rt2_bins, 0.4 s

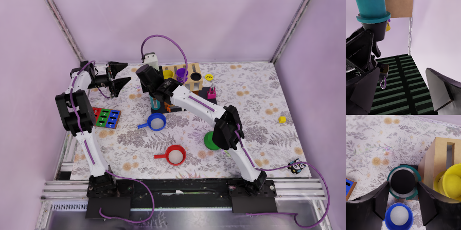R 430 127 224, 85 22 -48, 25 -97 0, 49. L 468 241 246, 26 -96 -14, 97 26 0, 79. Camera -180 15 967, 50 2 -86, 0 -100 -2

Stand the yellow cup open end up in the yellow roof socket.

0 128 129 128 128 128 128 142 128 128 128 129 128 128 20
